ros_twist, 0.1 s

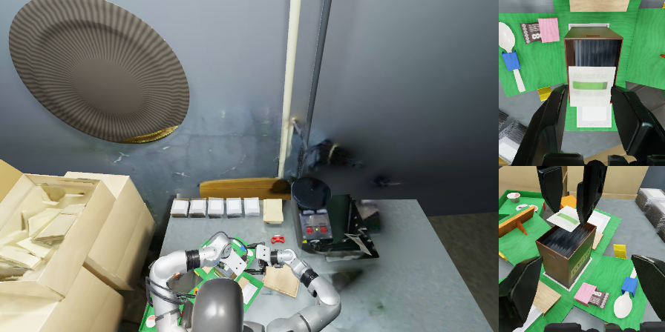R 279 -58 148, 14 92 -36, 99 -13 6, 81. L 268 23 149, 0 -1 -100, -75 66 0, 37. Camera -50 -46 1071, 66 -4 -75, -4 -100 1

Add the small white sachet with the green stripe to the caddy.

right_twist: {linear: {x: 0.000, y: 0.000, z: 0.000}, angular: {x: 0.01, y: -0.01, z: 0.05}}
right_gripper: {position: 0.082}
left_twist: {linear: {x: 0.005, y: 0.019, z: -0.070}, angular: {x: 0.08, y: 0.05, z: 0.09}}
left_gripper: {position: 0.000}
